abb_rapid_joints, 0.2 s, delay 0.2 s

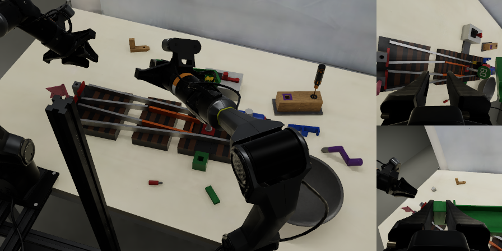R joints 42 81 -45 -29 -16 52, 283 40 273, 57 76 -33, 64 -65 -41, 18. L joints 13 76 -54 -37 60 9, 292 247 207, 40 -43 -81, 28 -78 56, 28. Camera -360 -317 960, 57 25 -78, 40 -92 0
T_ROB_R: MoveAbsJ [41.6,81.2,-44.9,-29.2,-15.8,52.4], vmax, fine, tool0;
T_ROB_R: g_MoveTo 17.8;
T_ROB_L: MoveAbsJ [12.6,76.5,-53.5,-37.2,60.1,8.5], vmax, fine, tool0;
T_ROB_L: g_MoveTo 28.0;

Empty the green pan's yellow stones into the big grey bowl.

T_ROB_R: MoveAbsJ [36.8,78.0,-47.8,-25.4,-5.5,58.0], vmax, fine, tool0;
T_ROB_R: g_MoveTo 0.0;
T_ROB_L: g_MoveTo 28.3;
